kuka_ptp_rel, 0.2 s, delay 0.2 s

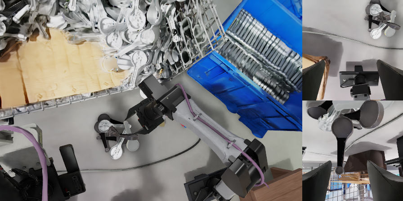R joints 24 120 90 -57 -25 96, 332 41 172, -13 40 -91, -95 -31 0, 58. L joints 11 85 111 -88 5 10, 272 263 417, 46 0 -89, -1 -100 -1, 87. Camera 315 114 873, 12 -23 -97, -28 -94 19

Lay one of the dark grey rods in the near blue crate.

R: PTP_REL {A1 0.15, A2 0.67, A3 0.22, A4 0.54, A5 -0.46, A6 0.95}
R: GRIP(57.3)
